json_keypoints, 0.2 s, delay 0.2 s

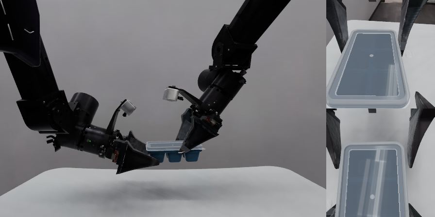R 411 -48 104, -9 62 -78, 99 11 -3, 68. L 403 16 83, 9 -95 -28, -100 -10 1, 88. Camera -38 -10 198, 100 0 -3, 0 -100 -1
{"right": {"points": [422.1, -122.9, 197.0, 367.7, -52.8, 105.0, 455.0, -43.3, 102.6]}, "left": {"points": [392.3, 131.0, 117.5, 349.3, 11.2, 84.3, 456.8, 21.7, 82.7]}}

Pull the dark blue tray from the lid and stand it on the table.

{"right": {"points": [422.0, -122.8, 197.0, 373.6, -52.2, 104.8, 449.1, -43.9, 102.8]}, "left": {"points": [394.0, 130.9, 115.1, 351.4, 11.0, 81.5, 458.8, 21.9, 79.8]}}
